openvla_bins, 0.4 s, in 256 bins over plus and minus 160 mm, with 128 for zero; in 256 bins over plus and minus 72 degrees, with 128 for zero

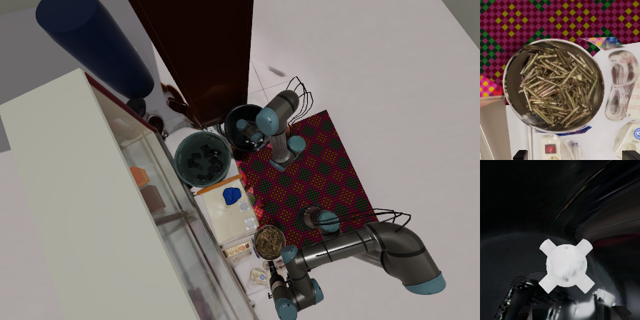R 109 -205 1425, 32 13 94, 24 95 -21, 66. L 184 617 928, 2 15 99, 28 95 -15, 76. Camera 1459, -1 -22 -98

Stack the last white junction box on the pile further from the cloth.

146 127 143 128 128 128 192 128 128 128 128 128 128 222
